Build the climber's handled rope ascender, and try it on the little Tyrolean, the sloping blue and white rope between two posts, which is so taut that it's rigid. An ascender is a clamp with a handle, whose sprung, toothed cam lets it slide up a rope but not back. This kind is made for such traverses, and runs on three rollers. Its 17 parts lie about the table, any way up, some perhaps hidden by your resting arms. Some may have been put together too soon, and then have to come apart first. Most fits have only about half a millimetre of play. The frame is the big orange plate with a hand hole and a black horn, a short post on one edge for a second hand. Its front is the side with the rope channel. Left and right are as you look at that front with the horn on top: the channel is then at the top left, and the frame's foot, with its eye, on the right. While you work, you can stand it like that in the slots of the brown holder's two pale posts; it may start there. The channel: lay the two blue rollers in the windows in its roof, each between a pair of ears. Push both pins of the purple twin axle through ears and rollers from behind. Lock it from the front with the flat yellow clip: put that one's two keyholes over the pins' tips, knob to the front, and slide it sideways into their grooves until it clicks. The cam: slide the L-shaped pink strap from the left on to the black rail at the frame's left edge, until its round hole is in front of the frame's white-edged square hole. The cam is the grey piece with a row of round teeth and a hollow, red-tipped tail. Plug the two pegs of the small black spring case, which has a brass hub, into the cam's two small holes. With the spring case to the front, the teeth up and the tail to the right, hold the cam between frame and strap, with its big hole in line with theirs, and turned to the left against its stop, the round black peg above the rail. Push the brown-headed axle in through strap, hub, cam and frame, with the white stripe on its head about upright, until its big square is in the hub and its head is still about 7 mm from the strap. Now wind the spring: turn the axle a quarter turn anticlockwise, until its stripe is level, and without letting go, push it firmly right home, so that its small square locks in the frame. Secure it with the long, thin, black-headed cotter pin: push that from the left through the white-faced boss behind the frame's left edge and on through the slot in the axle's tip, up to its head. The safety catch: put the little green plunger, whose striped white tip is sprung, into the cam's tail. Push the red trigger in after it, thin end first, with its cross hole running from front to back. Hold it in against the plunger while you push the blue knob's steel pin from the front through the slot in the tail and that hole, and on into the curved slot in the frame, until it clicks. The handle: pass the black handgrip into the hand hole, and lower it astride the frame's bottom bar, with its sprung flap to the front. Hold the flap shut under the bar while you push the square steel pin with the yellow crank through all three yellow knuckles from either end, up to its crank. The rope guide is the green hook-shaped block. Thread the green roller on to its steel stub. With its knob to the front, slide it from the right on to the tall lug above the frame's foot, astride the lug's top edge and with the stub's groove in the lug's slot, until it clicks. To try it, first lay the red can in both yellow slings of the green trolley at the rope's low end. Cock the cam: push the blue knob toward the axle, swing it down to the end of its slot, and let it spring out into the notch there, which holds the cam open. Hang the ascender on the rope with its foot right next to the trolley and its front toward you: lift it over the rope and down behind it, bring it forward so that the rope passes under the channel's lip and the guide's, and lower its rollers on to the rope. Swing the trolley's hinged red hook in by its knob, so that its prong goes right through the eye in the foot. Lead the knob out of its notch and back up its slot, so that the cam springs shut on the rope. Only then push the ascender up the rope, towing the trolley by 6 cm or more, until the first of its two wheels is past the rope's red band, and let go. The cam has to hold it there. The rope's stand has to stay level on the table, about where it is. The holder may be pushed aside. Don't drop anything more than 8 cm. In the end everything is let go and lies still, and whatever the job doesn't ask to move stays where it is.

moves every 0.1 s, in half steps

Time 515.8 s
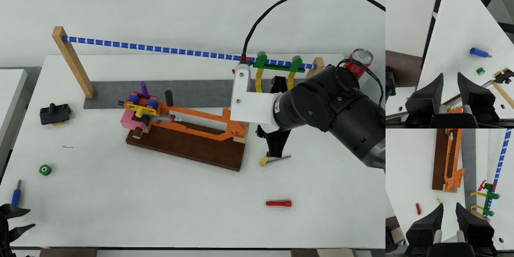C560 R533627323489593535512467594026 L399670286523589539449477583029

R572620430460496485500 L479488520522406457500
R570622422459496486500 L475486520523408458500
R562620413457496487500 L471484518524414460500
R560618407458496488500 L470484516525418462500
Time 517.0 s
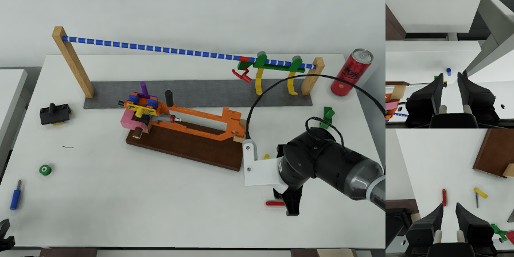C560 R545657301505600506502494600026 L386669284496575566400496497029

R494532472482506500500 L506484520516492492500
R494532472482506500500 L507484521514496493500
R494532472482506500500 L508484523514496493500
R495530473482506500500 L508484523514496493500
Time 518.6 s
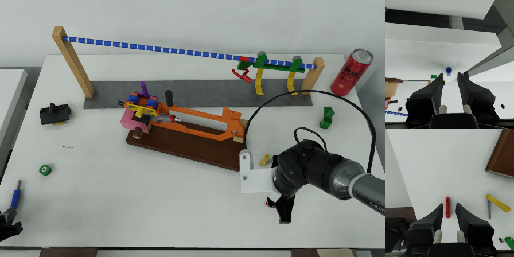C560 R544668298502600501504499600026 L386672292494571570400500492029

R506522499498500501500 L499518514499502503500
R505518502 L499516512
R504516500499500498500 L498514510499504503500
R504514500 L499512507
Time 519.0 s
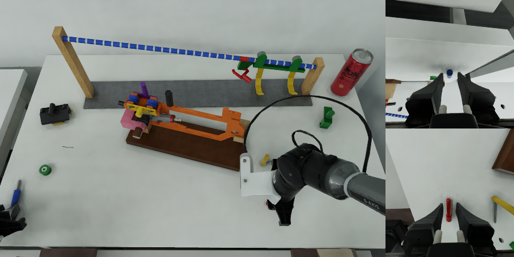C560 R544671298502600500504500600026 L386674294495570571400501492029

R504514500 L499512507
R504512498497500499500 L501510506496506502500
R505510497 L503510505496506502500
R504504500 L501506502
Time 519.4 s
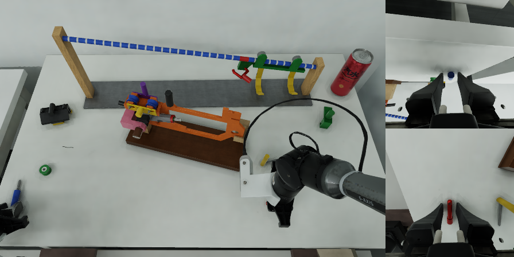C560 R545673298503600499504501600026 L387675296496570571400502492029

R503502501 L497504499
hold
L496502497498504505500
L496500497498504505500
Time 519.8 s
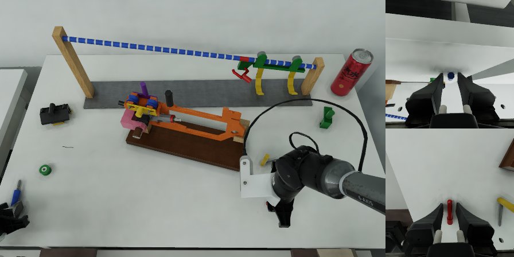C560 R545674298503600499504501600026 L386676296496570571400502492029

L498500496497504504500
hold
hold
hold
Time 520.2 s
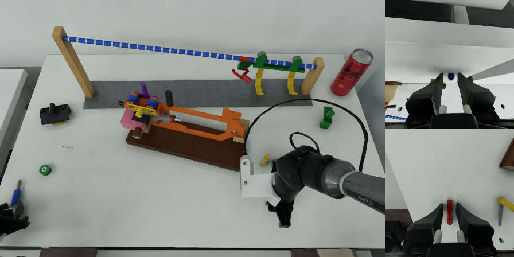C560 R545674298503600499504501600026 L387676295496571570400501494029

hold
hold
hold
R501498502500500500474 L498498501501500502477
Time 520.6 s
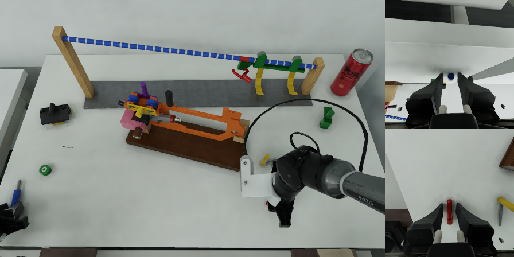C560 R545674298503600499504501600026 L387676295497571570400501494029

R501498502500500500474 L498498501501500502477
R500498500500500500488 L498500501501500502489
R500498500500500500492 L498500501501500502493
R500500500500500500492 L498500501500500500493
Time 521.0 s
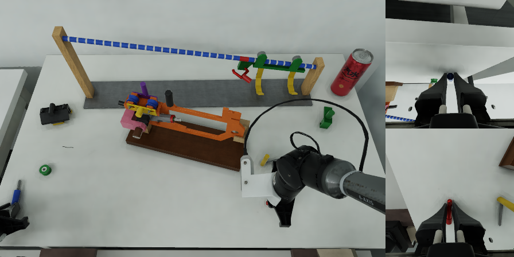C560 R545674298503600499504501600009 L386676295497571570400500495013

R500498500500500500492 L498500501500498500493
hold
hold
R503484494496500497492 L503488501502502499490
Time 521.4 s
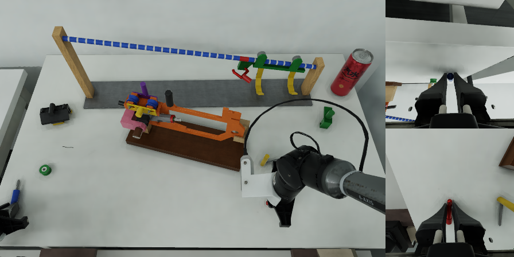C560 R545674298503600498504502600009 L386676295496571570400500494013

R508468485491500496492 L505478502501504497490
R502462495496500497492 L507466501
R494462510505500502492 L508458502502504495490
R493474513506500503492 L507464501503502496490
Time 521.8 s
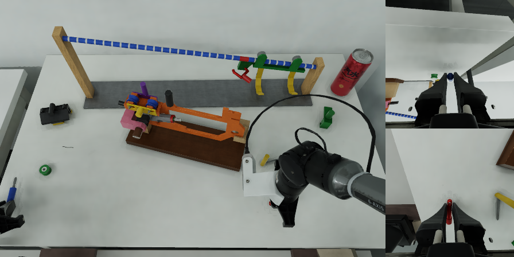C560 R546669296504600496504503600009 L386671295497571570400500495013

R494484510 L504472500501500497490
R496492505 L499480498499496498490
R498494505 L497486499
R498494505 L497492499
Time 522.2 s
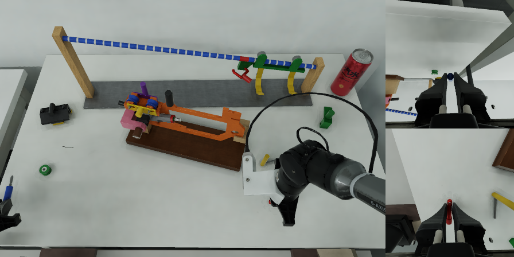C560 R546668297503600498504502600009 L386668295496571570400500494013

R498494505 L498496501
R497496504
R499498503
hold
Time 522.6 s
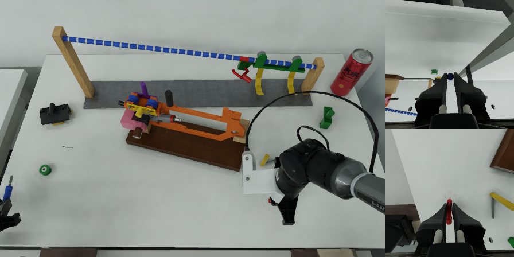C560 R545668297503600498504502600009 L386667295496571570400501494013

hold
hold
hold
hold
R530488493495502498492 L503478485504506498490
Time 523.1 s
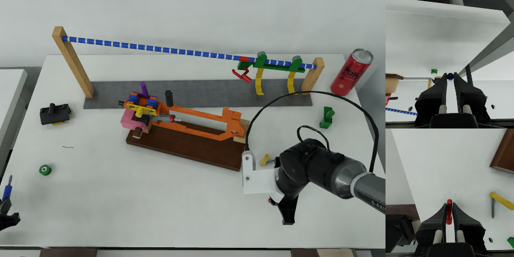C560 R546667298503600498504502600009 L386667295496571570400501494013

R562478485488504495492 L507456471506510499490
R565468499495530498492 L515458474494526514490
R553464519504554503492 L524474485480540531490
R531472533506580503492 L531490511476554544490
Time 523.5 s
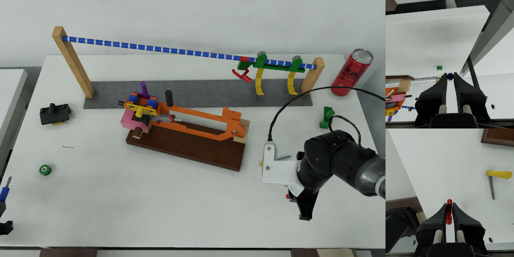C560 R555662299503600497522502597009 L389660292501573568401491511013

R518484534505594502492 L536496530479564550490
R507494530501602502492 L536500542485566553490
R503502528498604501492 L533498546491568555490
R499506528496600502492 L529498546494564557490
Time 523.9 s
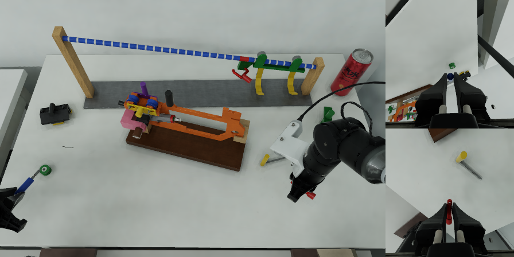C560 R557660305501600499570500572009 L397659299508579561419469550013

R496508527498596501492 L524496546495564559490
R498508526499592503492 L515496542498564564490
R499510528499588503492 L509494538499566571490
R498510530499584503492 L495492534501566579490
